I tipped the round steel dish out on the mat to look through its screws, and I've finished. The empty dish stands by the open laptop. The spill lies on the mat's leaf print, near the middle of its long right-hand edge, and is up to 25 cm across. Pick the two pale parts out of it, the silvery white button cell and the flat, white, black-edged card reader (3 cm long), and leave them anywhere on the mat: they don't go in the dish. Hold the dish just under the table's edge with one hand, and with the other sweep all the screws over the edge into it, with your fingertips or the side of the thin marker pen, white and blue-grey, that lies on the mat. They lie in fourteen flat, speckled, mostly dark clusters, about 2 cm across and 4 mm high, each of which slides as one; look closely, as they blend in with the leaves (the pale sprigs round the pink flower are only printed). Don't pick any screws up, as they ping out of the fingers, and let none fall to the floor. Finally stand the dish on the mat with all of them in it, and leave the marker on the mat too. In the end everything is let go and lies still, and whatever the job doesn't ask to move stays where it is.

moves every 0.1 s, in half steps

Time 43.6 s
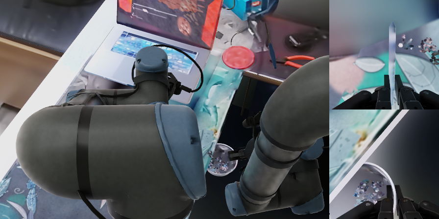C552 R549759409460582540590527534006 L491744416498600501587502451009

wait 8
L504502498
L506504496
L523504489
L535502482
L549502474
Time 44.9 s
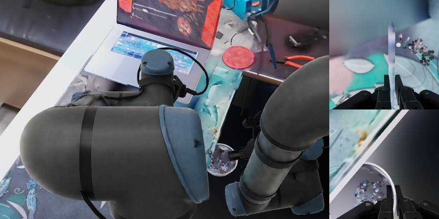C552 R549759409460582540590527534006 L496745413498600501587502451009

L551498472
L555498470
L553498470
L555498470
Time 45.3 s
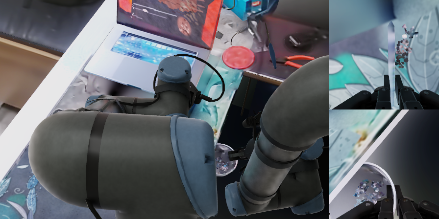C552 R549759409460582540590527534006 L505746408498600501587502451009

L553498470
L555498470500496500500
L553500472502490500500
L545498478502488500500
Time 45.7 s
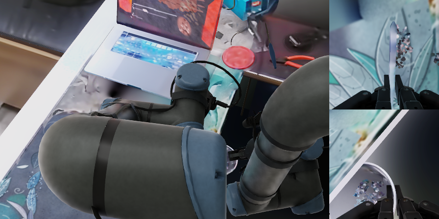C552 R549759409460582540590527534006 L515746403498600501589502454010

L533498483502488500500
L516498493500494500500
L508498496
hold
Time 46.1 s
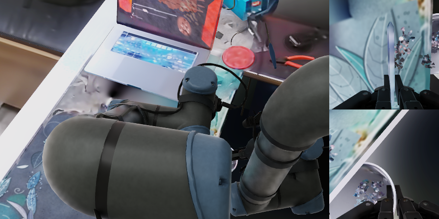C552 R549759409460583540590527534006 L518746401498600501590502457010

hold
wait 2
L508500496
L514500495
L524500491
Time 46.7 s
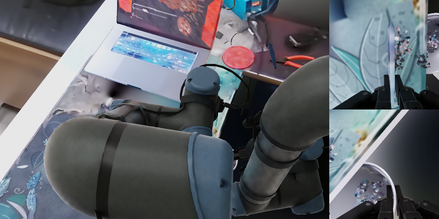C552 R549759409460583540590527534006 L520746401498600501590502457010

L527500489
L529502487
L529502487
L529502489
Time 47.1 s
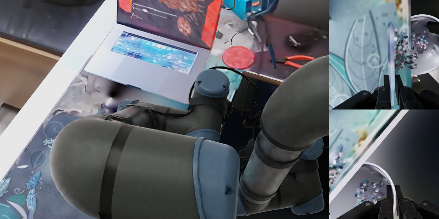C552 R549759409460583540590527534006 L525746399498600501590502457010

L529502489
L525502489
L523502489
L512502495
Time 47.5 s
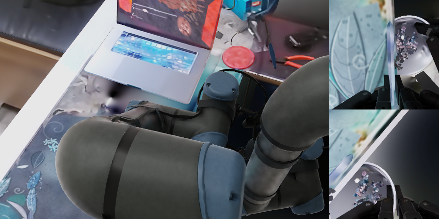C552 R549759409460583540590527534006 L530746397498600501590502457010

L506502498
L492502504
L482502505
L474502509
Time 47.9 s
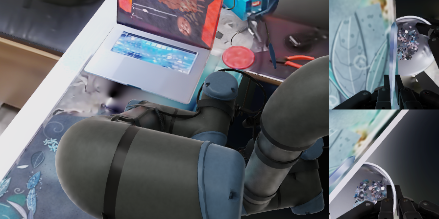C552 R549759409460583540590527534006 L528746397498600501590502457010

L474502509
L484500507500500500490
L494498504502500500490
L500498502502500500490
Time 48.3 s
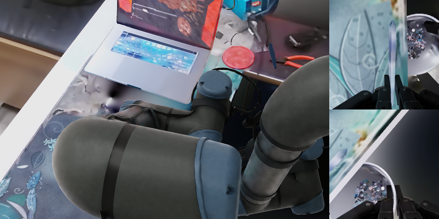C552 R549759409460583540590527534006 L526746398498600501590502457008

hold
hold
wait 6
L498486500
L496472500
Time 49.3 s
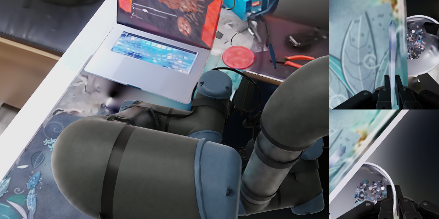C552 R549759409460583540590527534006 L526745398498600502590503457008

L480452503
L466442508
L429440519
L405444524
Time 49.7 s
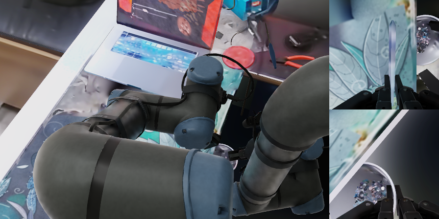C552 R549759409460583540590527534006 L517735401498600502590503457008

L391450525
L397454521
L425468515
L449478512
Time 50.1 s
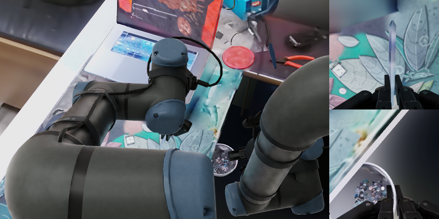C552 R549759409460583540590527534006 L500727404498600502590503457008

L482490503
L492496502
hold
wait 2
R510500496 L490506492
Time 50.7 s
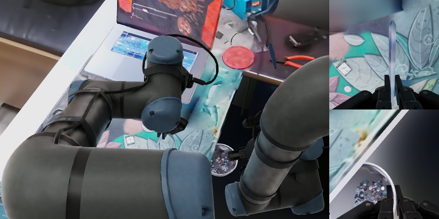C552 R549759409460582540590527534006 L499726405498600502590503457008

R520500493 L479514485
R545502484 L447530468
R559502477 L428542457
R561492477 L424554455
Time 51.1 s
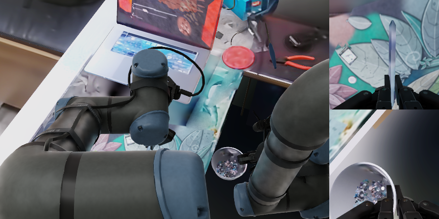C552 R557760406460583540590527534006 L489732399498600501590503457008

R549480480 L438556463
R531454489 L465556480
R516438495 L484556491
R506410500 L498542500
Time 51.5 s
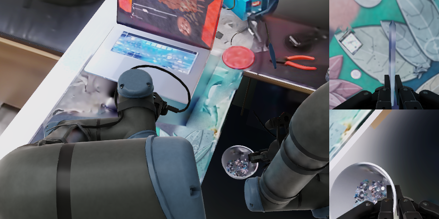C552 R562752404460583539590527534006 L483742395498600502590503457008

R504398498 L498528500
R500402502 L498512500500500500518
R494418506 L500506500500500500518
R475446513 L500502500500500500518
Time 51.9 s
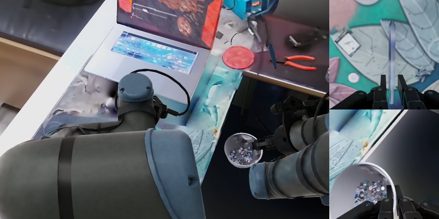C552 R562736404460583540590527534006 L483744395498600502590503457022

R459462518 L500502500500500500507
R431484529 L500490500
R412490536 L500478500
R398494543 L500446496
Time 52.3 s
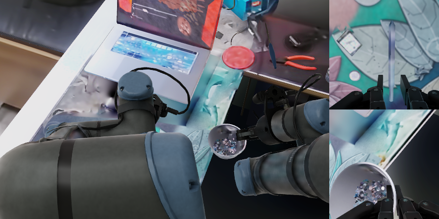C552 R549733409460583540590527534006 L483742395498600502590503457026

R396496543 L500422494
R400496542 L501392478
R406496538 L500378466
R433504529 L498384458
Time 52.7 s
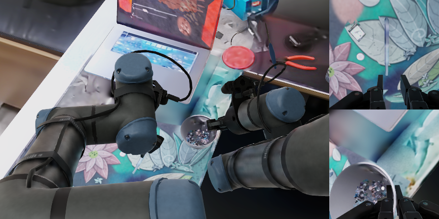C552 R531732416460583540590527534006 L483723391498600502590503457026

R451512522 L498400462
R477524511 L499434472
R490526506 L499454482
R500524500 L498482492
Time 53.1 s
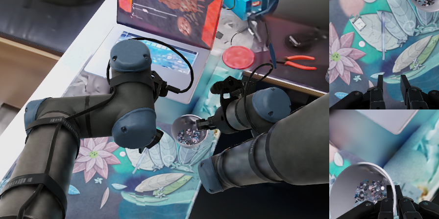C552 R527736418460583540590527534006 L483711386498600502590503457026

R500518500 L498492496
R500512500
R500512500
R500506500
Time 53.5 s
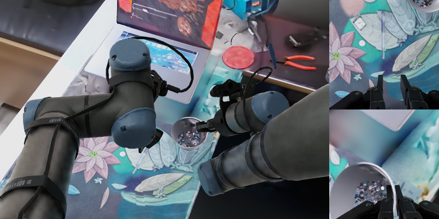C552 R527739418460582540590527534006 L483711386498600502590503457026

hold
hold
hold
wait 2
R500500500500500500520
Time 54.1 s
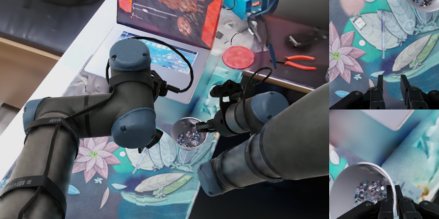C552 R527739418460582540590527534006 L483711386498600502590503457026

R500500500500500500520
R500500500500500500520
R500500500500500500510
hold
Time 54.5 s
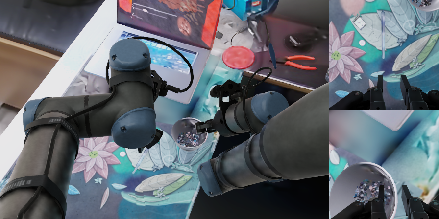C552 R527739418460583540590527534026 L483711386498600502590503457026

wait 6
R504492496
R508482492
R517466485
R523456479
R529442471
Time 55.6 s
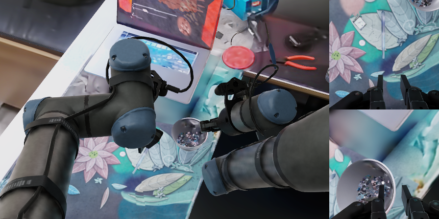C552 R530733415460583540590527534026 L483711386498600502590503457026

R533434469
R535428468
R535428468
R525446475
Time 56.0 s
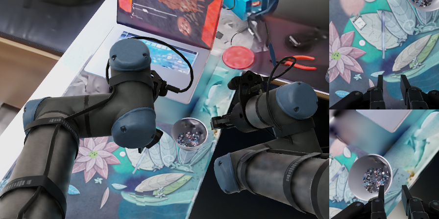C552 R536720409460583540590527534026 L483711386498600502590503457026

R517464483
R508486492
R504494496
hold
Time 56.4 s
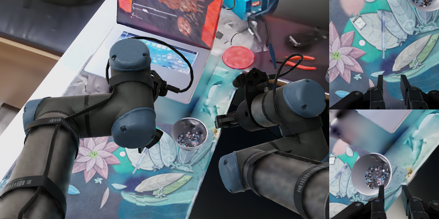C552 R537717408460583540590527534026 L483711386498600502590503457026

hold
hold
hold
hold
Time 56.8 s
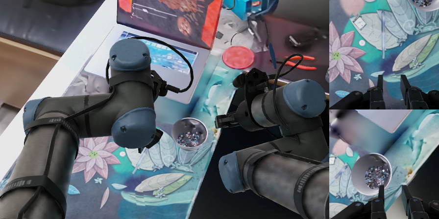C552 R537717408460583540590527534026 L483711386498600502590503457026

hold
hold
hold
hold
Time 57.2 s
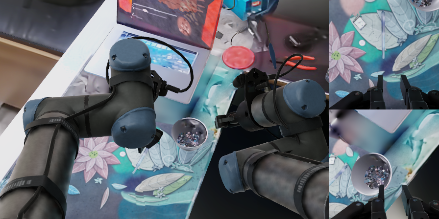C552 R537717408460583540590527534026 L483711386498600502590503457026

hold
hold
hold
hold
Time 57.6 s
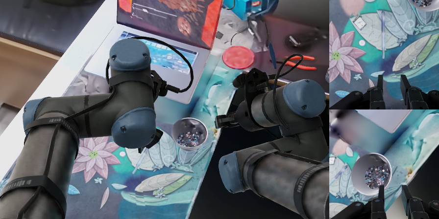C552 R537717408460583540590527534026 L483711386498600502590503457026

done
